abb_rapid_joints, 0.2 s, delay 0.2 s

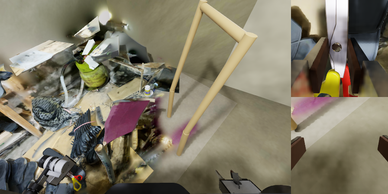R joints 53 -81 -86 -112 9 28 1, 319 -411 226, 73 -1 -68, -1 -100 0, 74. L joints -70 -87 104 -104 4 84 -73, 349 482 74, 2 3 -100, 86 -52 0, 17. Torso joints 188. Base. Camera 137 -1 1043, 66 0 -75, -1 -100 -1
T_ROB_R: MoveAbsJ [53.2,-80.9,-85.9,-111.9,9.5,28.1,0.6], vmax, fine, tool0;
T_ROB_R: g_MoveTo 74.0;
T_ROB_L: MoveAbsJ [-70.2,-87.1,103.5,-104.3,4.1,83.6,-73.0], vmax, fine, tool0;
T_ROB_L: g_MoveTo 16.7;
Set_torso [187.8];
Set_base [0.0,0.0,0.0];

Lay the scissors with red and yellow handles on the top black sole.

T_ROB_L: MoveAbsJ [-79.1,-81.2,96.8,-97.0,-4.5,84.2,-70.0], vmax, fine, tool0;
T_ROB_L: g_MoveTo 0.0;
Set_base [-0.1,-0.1,0.0];
